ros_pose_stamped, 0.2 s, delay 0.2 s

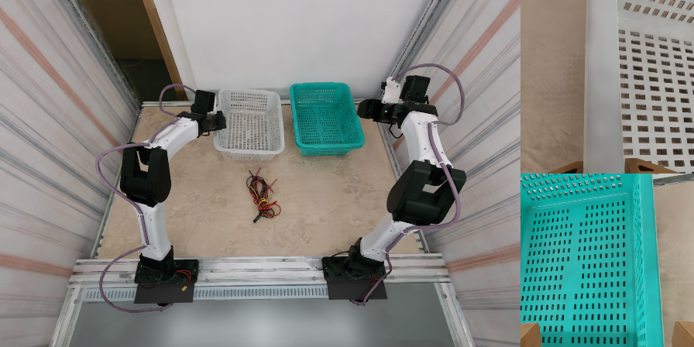R 486 -389 227, 73 18 -66, 1 -97 -25, 54. L 543 158 122, 67 -15 -73, 1 -98 20, 13. Camera -114 -1 851, 49 0 -87, -2 -100 -1
right_pose: {position: {x: 0.4865, y: -0.3894, z: 0.2273}, orientation: {x: -0.910, y: 0.043, z: -0.396, w: 0.119}}
right_gripper: {position: 0.0539}
left_pose: {position: {x: 0.5434, y: 0.1576, z: 0.1222}, orientation: {x: 0.928, y: 0.040, z: 0.358, w: 0.095}}
left_gripper: {position: 0.0126}

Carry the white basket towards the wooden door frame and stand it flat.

right_pose: {position: {x: 0.4859, y: -0.3889, z: 0.2264}, orientation: {x: -0.910, y: 0.043, z: -0.394, w: 0.120}}
right_gripper: {position: 0.0548}
left_pose: {position: {x: 0.5500, y: 0.2137, z: 0.1675}, orientation: {x: 0.916, y: 0.042, z: 0.383, w: 0.114}}
left_gripper: {position: 0.0000}
